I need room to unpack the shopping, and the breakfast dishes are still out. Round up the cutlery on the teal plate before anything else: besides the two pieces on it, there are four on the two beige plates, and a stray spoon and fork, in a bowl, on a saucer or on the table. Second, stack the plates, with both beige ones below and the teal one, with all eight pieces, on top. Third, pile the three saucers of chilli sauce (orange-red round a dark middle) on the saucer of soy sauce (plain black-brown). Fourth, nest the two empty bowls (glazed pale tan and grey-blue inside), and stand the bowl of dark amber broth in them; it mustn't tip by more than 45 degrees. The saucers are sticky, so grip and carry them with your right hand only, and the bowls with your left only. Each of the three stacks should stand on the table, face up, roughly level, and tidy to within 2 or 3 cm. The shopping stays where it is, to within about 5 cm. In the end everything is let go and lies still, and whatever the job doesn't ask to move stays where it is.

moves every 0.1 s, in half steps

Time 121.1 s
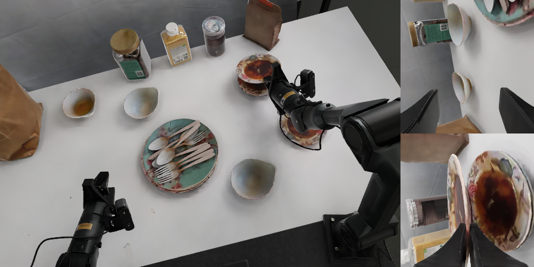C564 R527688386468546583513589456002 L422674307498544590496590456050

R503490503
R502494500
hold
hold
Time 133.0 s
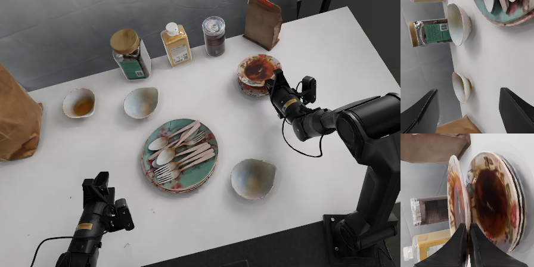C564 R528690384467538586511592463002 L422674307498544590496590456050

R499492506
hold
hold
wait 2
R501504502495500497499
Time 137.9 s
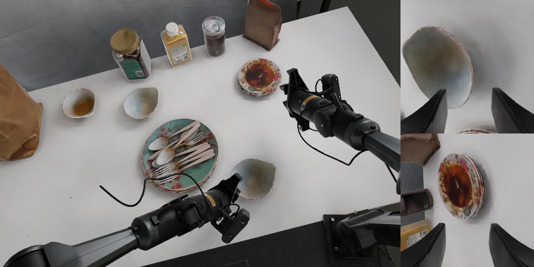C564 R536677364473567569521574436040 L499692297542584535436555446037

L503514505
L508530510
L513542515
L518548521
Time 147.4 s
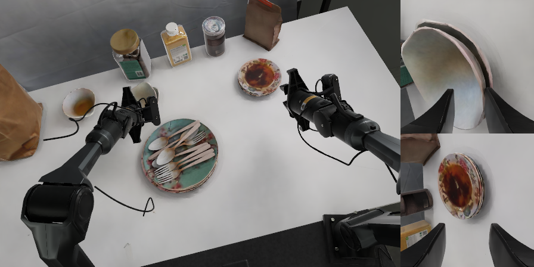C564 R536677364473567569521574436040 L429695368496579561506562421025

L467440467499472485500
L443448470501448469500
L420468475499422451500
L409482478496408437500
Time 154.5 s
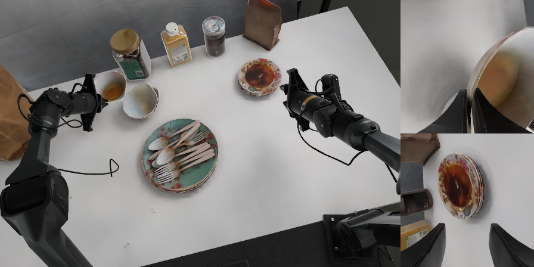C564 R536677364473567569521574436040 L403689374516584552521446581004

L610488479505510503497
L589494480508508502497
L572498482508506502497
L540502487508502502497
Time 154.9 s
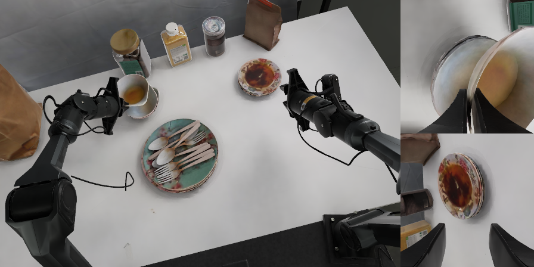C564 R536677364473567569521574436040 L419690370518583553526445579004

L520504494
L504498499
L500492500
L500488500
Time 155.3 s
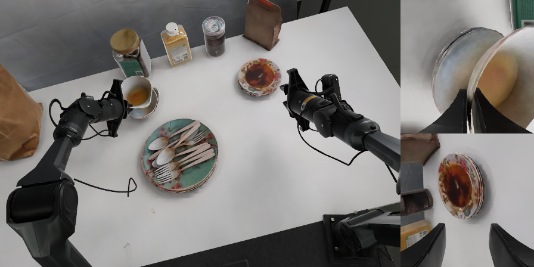C564 R536677364473567569521574436040 L420691370518582554525443579004

L500488498
L500488498
L500488498
L500490500
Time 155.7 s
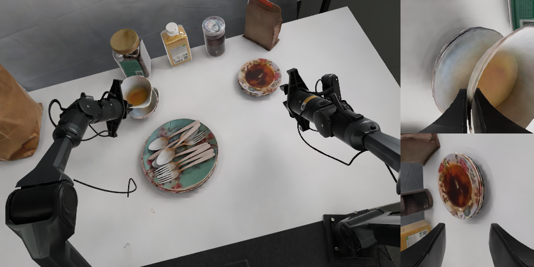C564 R536677364473567569521574436040 L420691370517582554525443578004

L500494500
hold
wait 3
L500504500
L500508498
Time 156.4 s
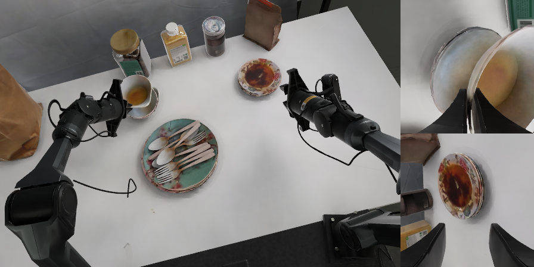C564 R536677364473567569521574436040 L420690370517582555526442578004

L500520498
L500530498
L500538498
L500544500
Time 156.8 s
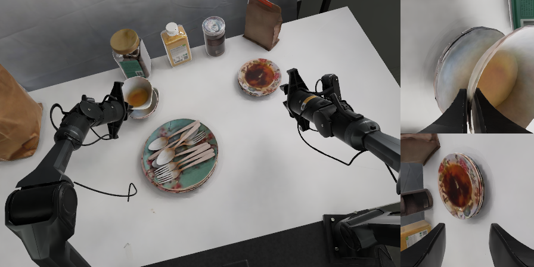C564 R536677364473567569521574436040 L420693369517581556526441577004

L500542500
L500536500
L500526498
L500518498
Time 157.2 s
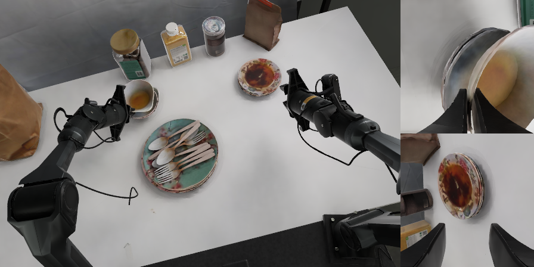C564 R536677364473567569521574436040 L420696369517581556526441577004

L500516498
L500514498
L500514498
L500512498
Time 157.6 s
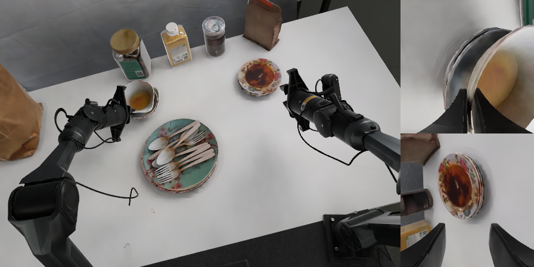C564 R536677364473567569521574436040 L420697369517581556526442577004

L500508498
L500504500
hold
hold
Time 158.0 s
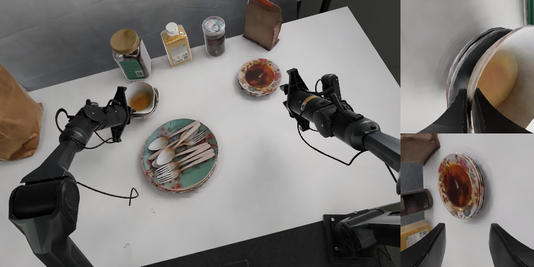C564 R536677364473567569521574436040 L420698369517582555526442577004

hold
hold
L501496502500500500523
L501496504500500500523
L503494507500500500515
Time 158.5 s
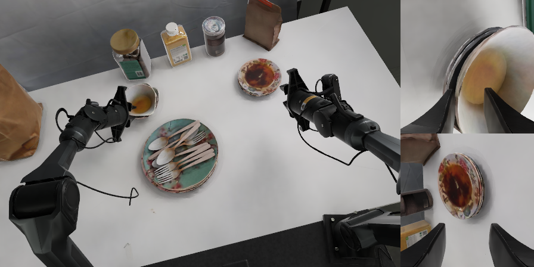C564 R536677364473567569521574436040 L420698369517581555526442577024

L501494506
L499488498
L498480489
L497462479
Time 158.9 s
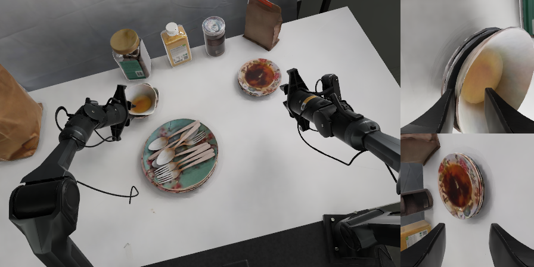C564 R536677364473567569521574436040 L420697370517581555526442577025

L492444473
L491424453504500499500
L491414434508498500500
L494422421510496502500
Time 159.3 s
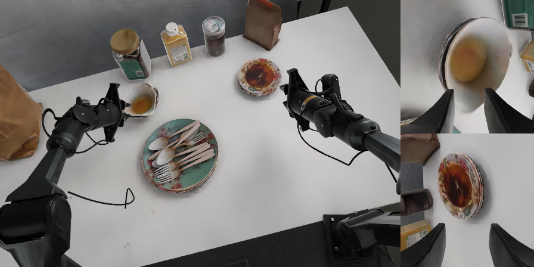C564 R536677364473567569521574436040 L421684363517579559526439575025

L499438418508496502500
L501462434506498501500
L499476452
L496488474
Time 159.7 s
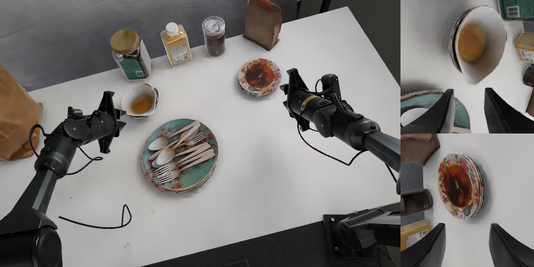C564 R536677364473567569521574436040 L421677353517578561526437573025

L495492488
L493496496
L493496496
L493496496
L493496496
L492498498
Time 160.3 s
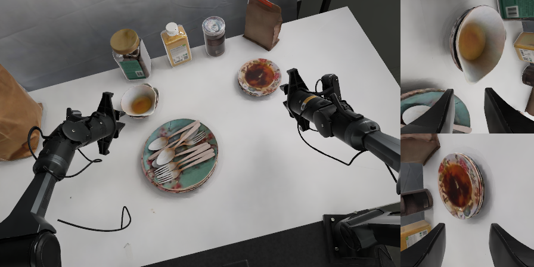C564 R536677364473567569521574436040 L421676352516577561526437573025

L494500499
L499500498
hold
hold
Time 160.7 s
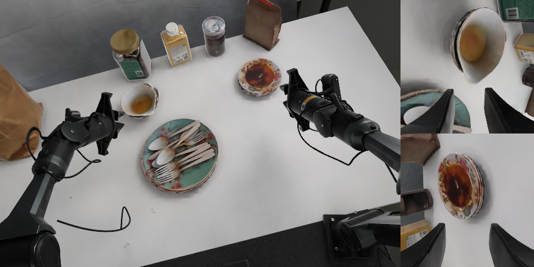C564 R536677364473567569521574436040 L421676352516577562526437573025

hold
hold
hold
hold
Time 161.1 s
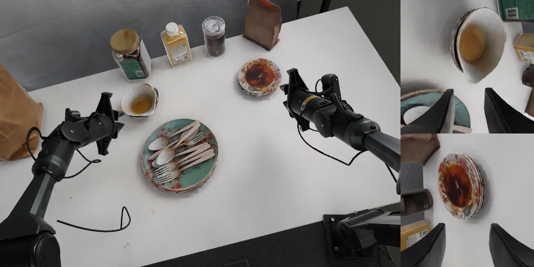C564 R536677364473567569521574436040 L421676352516577562526437573025

hold
hold
hold
hold
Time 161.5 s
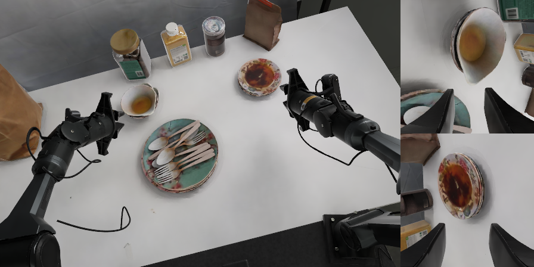C564 R536677364473567569521574436040 L421676352516577562526437573025

hold
hold
hold
hold
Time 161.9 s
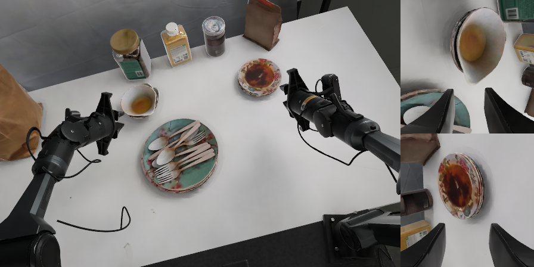C564 R536677364473567569521574436040 L421676352516577562525437573025

done
